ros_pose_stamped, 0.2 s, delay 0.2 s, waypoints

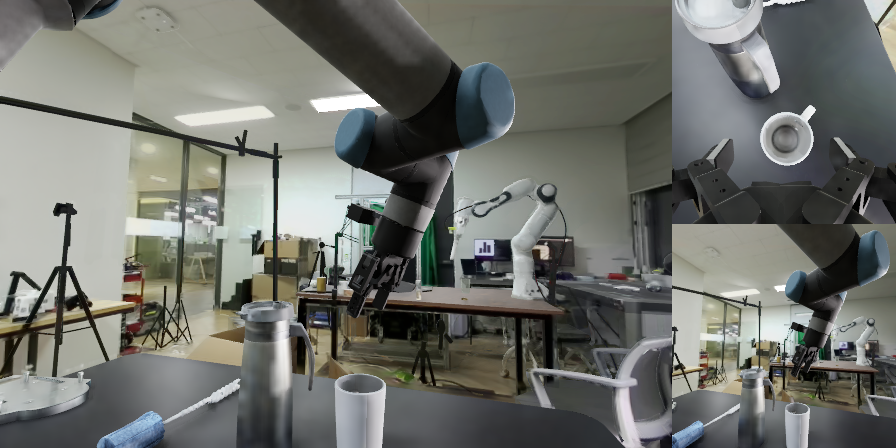R 625 -142 252, 5 41 -91, 99 -15 -1, 85. Camera 91 -325 350, 91 41 8, 41 -91 1
pose: {position: {x: 0.6249, y: -0.1424, z: 0.2521}, orientation: {x: -0.743, y: -0.636, z: -0.155, w: 0.142}}
gripper: {position: 0.0849}

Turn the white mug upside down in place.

pose: {position: {x: 0.6199, y: -0.2264, z: 0.1107}, orientation: {x: -0.656, y: -0.570, z: -0.372, w: 0.326}}
gripper: {position: 0.0850}
